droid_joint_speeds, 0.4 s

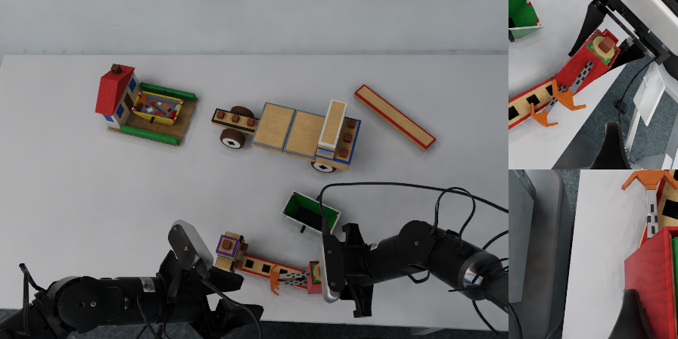R joints 32 82 -30 50 37 -101, 157 -85 63, -2 53 -85, 100 7 2, 38. L joints -45 51 -28 -56 35 35, 102 47 203, 12 -82 -56, -73 -46 51, 57. Camera 1 -6 849, 41 6 -91, 1 -100 -6

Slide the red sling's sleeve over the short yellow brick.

[-0.09, 0.20, -0.22, -0.14, 0.31, -0.38, 1.00, 0.00, 0.00, 0.00, 0.00, 0.00, 0.00, 0.42]
